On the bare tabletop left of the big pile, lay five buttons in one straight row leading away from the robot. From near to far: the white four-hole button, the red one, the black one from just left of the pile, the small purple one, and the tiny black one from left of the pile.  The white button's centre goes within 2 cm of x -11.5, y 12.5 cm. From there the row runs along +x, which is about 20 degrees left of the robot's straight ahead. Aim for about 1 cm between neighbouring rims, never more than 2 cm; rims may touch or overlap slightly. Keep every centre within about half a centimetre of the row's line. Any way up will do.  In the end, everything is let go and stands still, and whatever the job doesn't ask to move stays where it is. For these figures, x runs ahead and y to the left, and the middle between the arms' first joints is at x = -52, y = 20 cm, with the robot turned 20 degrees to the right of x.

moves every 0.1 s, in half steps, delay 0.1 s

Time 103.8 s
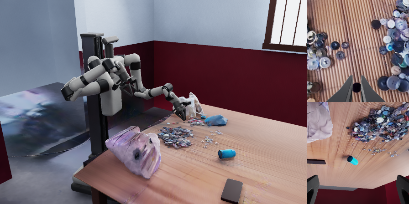C520 R475629634553583481532501595090e381624624 L557695685542580457429500430009e476665753

L490520538503490501500
L492522531501492502500
L493524534503490501500
L496520529502492499500
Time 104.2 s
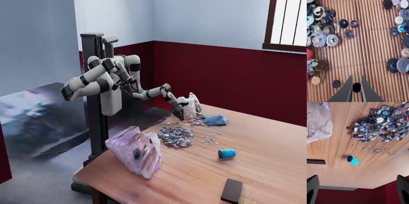C520 R475629634553583481532501595090e381624624 L554698691543581460432499426009e471667755

L497514522500494500500
L501510521500494500500
L502506516
L502508510
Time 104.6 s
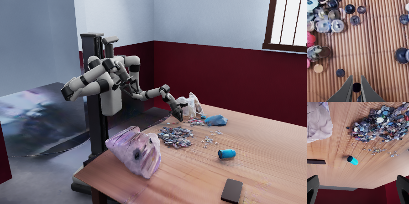C520 R475629634553583481532501595090e381624624 L553700693543581461434499425009e469669756

L506510511
L507512508e502500510
L507512508
L505512509
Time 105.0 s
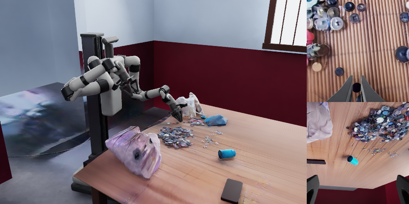C520 R475629634553583481532501595090e381624624 L552703693543581461434498425009e468669757

L509504507
L509502507
L509502507
L509502507
L506502506
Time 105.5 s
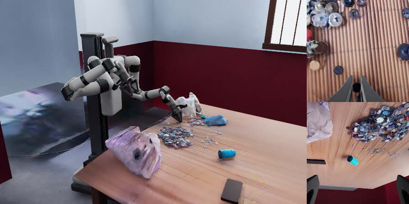C520 R475629634553583481532501595090e381624624 L553703694543581461434499425009e468669758

L504502505
L503500503
hold
hold
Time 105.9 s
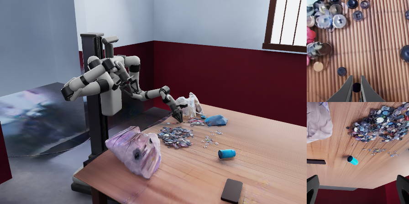C520 R475629634553583481532501595090e381624624 L554703694544581461434499424009e468669758

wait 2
L500500500500500500509
L500500500500500500509
L500500500500500500506
hold
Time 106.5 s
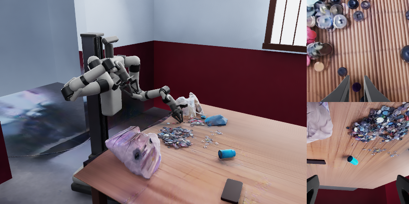C520 R475629634553583481532501595090e381624624 L554703694544581461434499424017e468669758

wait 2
L500490500
L500478500
L492462503503510501540
L485446505503520503540
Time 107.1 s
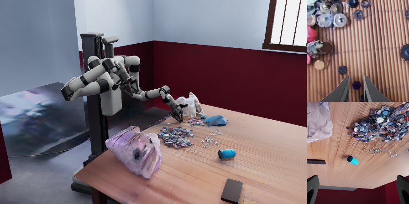C520 R475629634553583481532501595090e381624624 L553701695543582462434500425030e470668760

L477438506503526503540
L470442505503526503540
L462446507504526505529
L459446511504528505513
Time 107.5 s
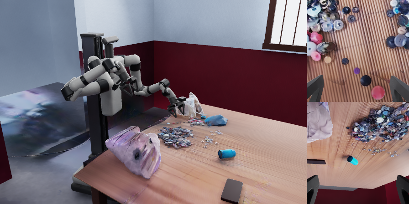C520 R475629634553583481532501595090e381624624 L549689697535583457423500437088e476663768

L472466506503518503500
L486490503503508501500
L489502498
L489502493
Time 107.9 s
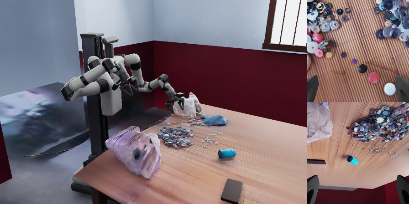C520 R475629634553583481532501595090e381624624 L547684699533583456418502442089e479659773

L488502491
L488502491
L492502496
L496502499
hold
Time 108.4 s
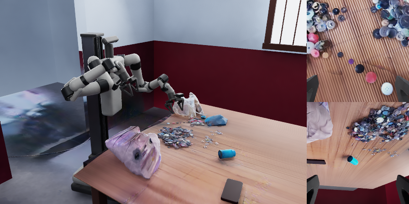C520 R475629634553583481532501595090e381624624 L546684698531584455418501443090e479659773

hold
hold
hold
hold
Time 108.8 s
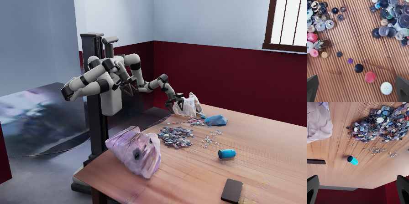C520 R475629634553583481532501595090e381624624 L546684698531584455418500443090e479659773

hold
hold
hold
hold
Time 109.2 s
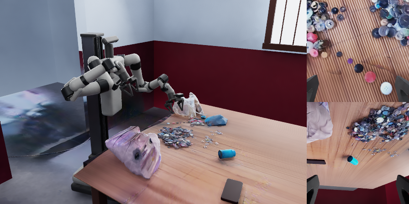C520 R475629634553583481532501595090e381624624 L546684698531584455418500443090e479659773

hold
hold
hold
hold
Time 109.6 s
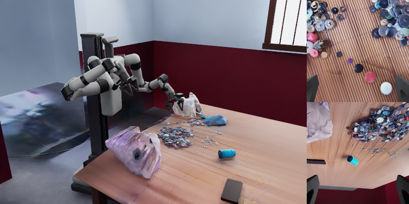C520 R475629634553583481532501595090e381624624 L546684698531584455418500443090e479659773

done
